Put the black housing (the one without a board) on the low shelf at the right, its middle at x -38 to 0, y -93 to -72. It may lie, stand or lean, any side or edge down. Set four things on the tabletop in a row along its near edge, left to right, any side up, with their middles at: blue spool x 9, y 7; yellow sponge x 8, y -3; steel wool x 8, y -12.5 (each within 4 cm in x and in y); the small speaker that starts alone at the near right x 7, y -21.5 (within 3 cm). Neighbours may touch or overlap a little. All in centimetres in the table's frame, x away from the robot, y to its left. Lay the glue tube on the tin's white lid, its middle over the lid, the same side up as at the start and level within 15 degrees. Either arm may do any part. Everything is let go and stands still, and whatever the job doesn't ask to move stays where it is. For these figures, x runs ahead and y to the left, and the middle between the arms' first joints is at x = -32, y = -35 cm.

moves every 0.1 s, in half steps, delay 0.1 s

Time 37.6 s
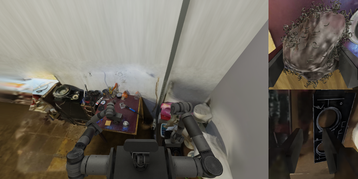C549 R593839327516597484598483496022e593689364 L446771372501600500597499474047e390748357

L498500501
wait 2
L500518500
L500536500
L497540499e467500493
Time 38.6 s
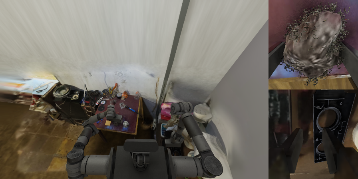C549 R593839327516597484598483496022e593689364 L445778372500600500597500474067e383747356

hold
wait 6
L500488500
L500476500
L497450504
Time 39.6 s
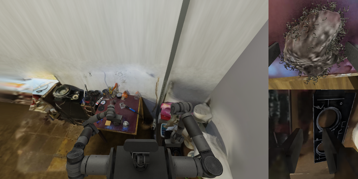C549 R593839327516597484598483496022e593689364 L445776371500600500597500474075e383745357

L495432507504500498500
L473442530515502494500e452442512
L449460550523504492500e416450495
L414478568526504493491
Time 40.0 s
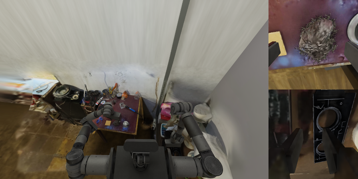C549 R593839327516597484598483496022e593689364 L442766375503600506596499472075e379739358

L406492579527504490491
L398502581526502489491
L397502579525504487493
L396502578529504487492
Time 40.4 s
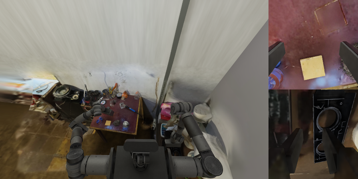C549 R593839327516597484598483496022e593689364 L425763392513596526594497466062e357738348

L396504578533504485494
L395506576538502487492e393508383
L394508574542498489493e396494372
L390510570539498493493
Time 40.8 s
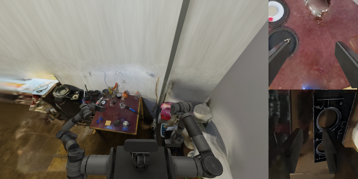C549 R593839327516597484598483496022e593689364 L406761410526582551592495460051e337741328

L395514567535500493494
L417522557522500495500
L435528548508498498500
L461520537
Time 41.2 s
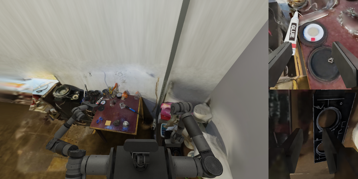C549 R593839327516597484598483496022e593689364 L388763424530567567591501459045e327743310

L476512527
L489506513
L497500504
hold
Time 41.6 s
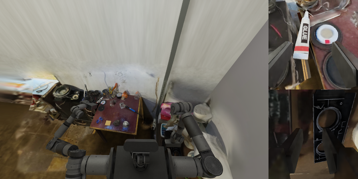C549 R593839327516597484598483496022e593689364 L384765429530567568591501459045e327743311

hold
L508502502497500504500
L514506506495500507500
L533506514486502516494
L549510519478502523494
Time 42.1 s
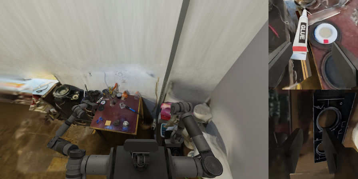C549 R593839327516597484598483496022e593689364 L386767429527571565591503459043e330742316

L567504532475504529493
L575506535470504534495
L561500547470502529500
L541500555471502522500
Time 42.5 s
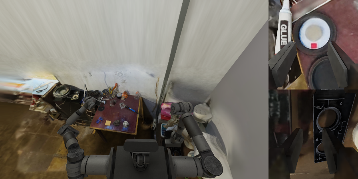C549 R593839327516597484598483496022e593689364 L396772434508588546589515456036e344735339

L506502558473498514500
L487502557478496509500
L468500546487496505500
L464500535493498499500
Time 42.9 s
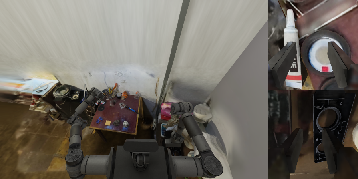C549 R593839327516597484598483496022e593689364 L395774445498595530588516455036e360725355

L465504523
L474502516e514504506
L488502507e514508504
hold
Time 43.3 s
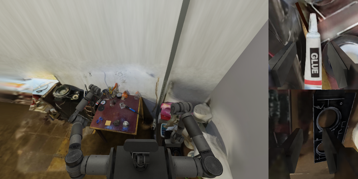C549 R593839327516597484598483496022e593689364 L388774450498596528588515455036e363723357

hold
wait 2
L502504504497500499495
L505508509496500497495
L506512511498500496495
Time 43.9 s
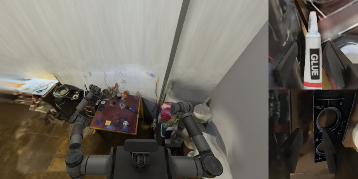C549 R593839327516597484598483496022e593689364 L388776450499597526588513455031e364723358

L506512511
L504516507
L500518504e515518503
L500518504e516520501
